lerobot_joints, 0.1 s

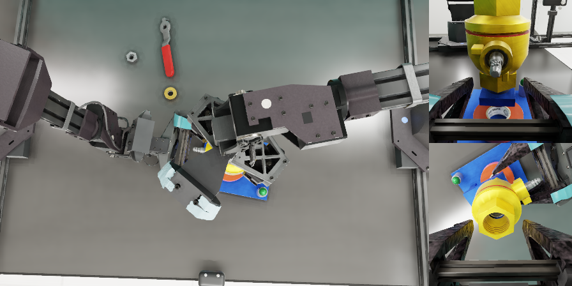R joints 11 18 -15 0 87 -40, -92 -33 199, 0 0 -100, 62 78 0, 61. L joints -12 35 42 -5 -83 1, -91 -12 94, -13 -99 10, -99 13 1, 61. Camera -194 5 811, 18 -1 -98, 3 -100 1
{"right_j1.pos": 11.3, "right_j2.pos": 18.4, "right_j3.pos": -15.2, "right_j4.pos": 0.0, "right_j5.pos": 86.8, "right_j6.pos": -39.7, "right_grip.pos": 98, "left_j1.pos": -12.2, "left_j2.pos": 35.4, "left_j3.pos": 41.9, "left_j4.pos": -5.4, "left_j5.pos": -83.3, "left_j6.pos": 1.1, "left_grip.pos": 98}

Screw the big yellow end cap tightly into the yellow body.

{"right_j1.pos": 11.3, "right_j2.pos": 18.0, "right_j3.pos": -13.4, "right_j4.pos": 0.3, "right_j5.pos": 85.5, "right_j6.pos": -39.3, "right_grip.pos": 99, "left_j1.pos": -12.1, "left_j2.pos": 35.6, "left_j3.pos": 40.0, "left_j4.pos": -5.3, "left_j5.pos": -81.5, "left_j6.pos": 1.8, "left_grip.pos": 100}
